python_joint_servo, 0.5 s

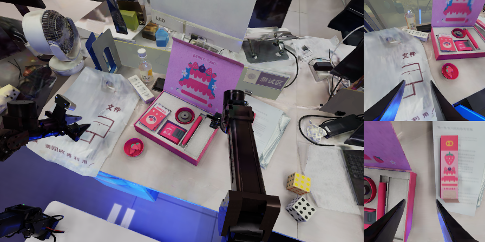R joints 11 125 113 -53 5 19, 517 -215 115, 40 -1 -92, -13 -99 -5, 57. L joints 10 67 47 -21 23 20, 346 294 170, 72 -26 -64, -34 -94 0, 47. Camera 119 -162 756, 50 16 -85, 31 -95 0
right.servo_j([0.188, 2.178, 1.979, -0.930, 0.084, 0.323])
right.gripper.move(0.057)
left.servo_j([0.179, 1.176, 0.812, -0.358, 0.395, 0.346])
left.gripper.move(0.047)

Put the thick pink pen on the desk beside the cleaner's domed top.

right.servo_j([0.323, 2.209, 2.043, -1.008, 0.175, 0.502])
right.gripper.move(0.030)
left.gripper.move(0.048)
